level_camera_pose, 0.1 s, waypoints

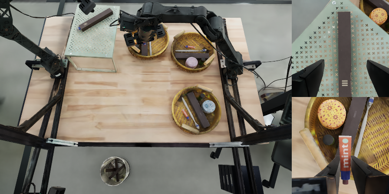R -9 727 565, -7 94 33, 95 -3 30, 14. L -261 606 662, 28 93 23, 62 1 -79, 56. Camera 854, 0 94 34, 100 0 0
R498682391493594533595497530014 L435652415528593523562501421056

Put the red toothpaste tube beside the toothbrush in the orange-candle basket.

R511678418504594533600497496010 L435652415529593523562500421056
